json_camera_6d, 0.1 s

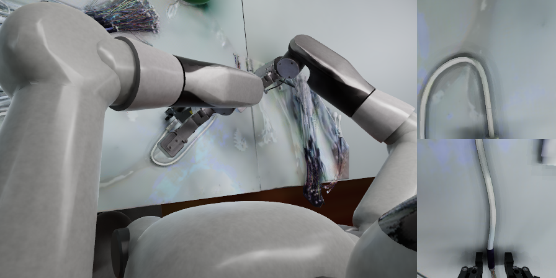R 84 -156 887, -53 16 83, -63 -74 -25, 26. L -93 -45 761, -55 21 81, -65 -71 -26, 44. Camera 701, 51 -15 -85
{"right": {"position": [0.084, -0.156, 0.887], "rotation": [-0.571, 0.656, -0.493, -0.627, -0.737, -0.253], "gripper": 0.026}, "left": {"position": [-0.093, -0.045, 0.761], "rotation": [-0.518, 0.676, -0.524, -0.655, -0.708, -0.265], "gripper": 0.044}}

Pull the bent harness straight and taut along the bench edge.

{"right": {"position": [0.084, -0.156, 0.887], "rotation": [-0.571, 0.656, -0.493, -0.628, -0.736, -0.252], "gripper": 0.023}, "left": {"position": [-0.093, -0.045, 0.761], "rotation": [-0.516, 0.677, -0.524, -0.656, -0.706, -0.266], "gripper": 0.038}}
